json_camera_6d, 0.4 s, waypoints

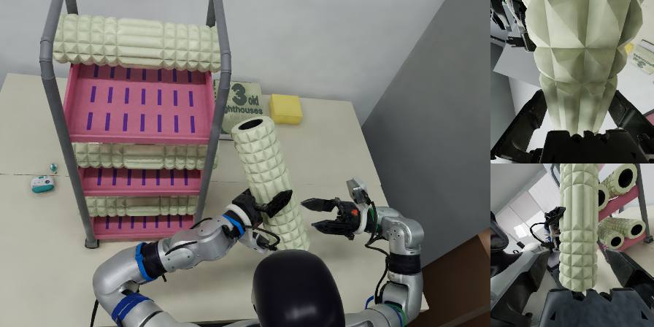R 137 106 838, -98 -11 -18, -13 -37 92, 81. L 57 56 815, 68 -48 56, -67 -8 74, 74. Camera 989, 19 -58 -79
{"right": {"position": [0.137, 0.106, 0.838], "rotation": [0.164, -0.925, -0.342, -0.135, -0.365, 0.921], "gripper": 0.081}, "left": {"position": [0.057, 0.056, 0.815], "rotation": [0.311, 0.873, 0.376, -0.667, -0.081, 0.741], "gripper": 0.074}}

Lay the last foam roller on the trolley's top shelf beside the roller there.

{"right": {"position": [0.167, 0.111, 0.909], "rotation": [0.216, -0.931, -0.294, 0.037, -0.293, 0.955], "gripper": 0.081}, "left": {"position": [0.069, 0.051, 0.759], "rotation": [0.366, 0.792, 0.489, -0.608, -0.195, 0.770], "gripper": 0.034}}
